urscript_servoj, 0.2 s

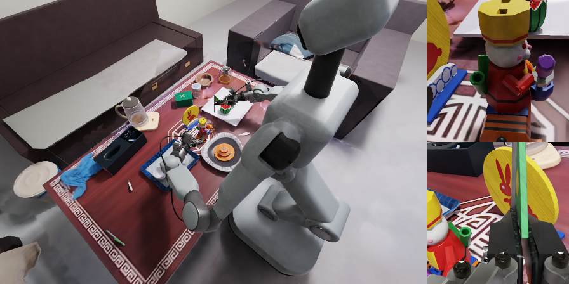R joints -65 50 16 87 42 -3 -39, 511 -150 173, 64 74 -23, 70 -68 -24, 6. L joints 46 -48 8 -75 -33 -13 53, 469 81 131, 29 -91 -30, -95 -30 -1, 96. Camera -49 535 1035, 36 -43 -83, -76 -65 0
servoj([-1.1397, 0.8800, 0.2809, 1.5270, 0.7410, -0.0567, -0.6800]) # right
rq_move(239) # right
servoj([0.8032, -0.8307, 0.1424, -1.3127, -0.5830, -0.2325, 0.9172]) # left
rq_move(12) # left

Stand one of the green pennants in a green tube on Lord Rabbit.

servoj([-1.1539, 0.9861, 0.2766, 1.5119, 0.7386, -0.0099, -0.6544]) # right
rq_move(255) # right
servoj([0.7738, -0.8378, 0.1499, -1.2979, -0.5760, -0.2167, 0.9354]) # left
rq_move(10) # left
